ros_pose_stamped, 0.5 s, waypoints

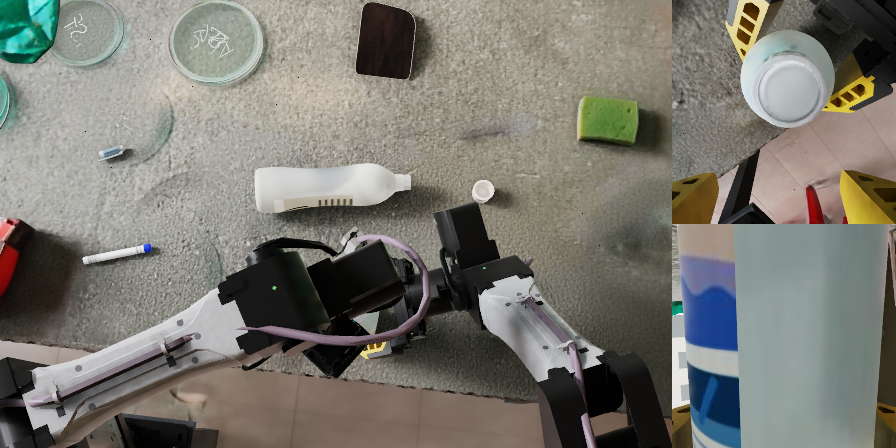R 200 -23 102, -29 90 -34, -95 -31 0, 72. L 170 12 206, 9 -9 -99, -60 -80 2, 63. Camera 53 -19 1049, 27 3 -96, 12 -99 0
right_pose: {position: {x: 0.1998, y: -0.0229, z: 0.1022}, orientation: {x: -0.660, y: 0.481, z: 0.465, w: 0.340}}
right_gripper: {position: 0.0716}
left_pose: {position: {x: 0.1697, y: 0.0123, z: 0.2061}, orientation: {x: 0.948, y: -0.312, z: 0.059, w: 0.029}}
left_gripper: {position: 0.0634}

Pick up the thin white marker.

right_pose: {position: {x: 0.2046, y: -0.0224, z: 0.1018}, orientation: {x: -0.658, y: 0.476, z: 0.471, w: 0.346}}
right_gripper: {position: 0.0940}
left_pose: {position: {x: 0.1698, y: 0.0089, z: 0.2169}, orientation: {x: 0.948, y: -0.305, z: 0.072, w: 0.043}}
left_gripper: {position: 0.0645}
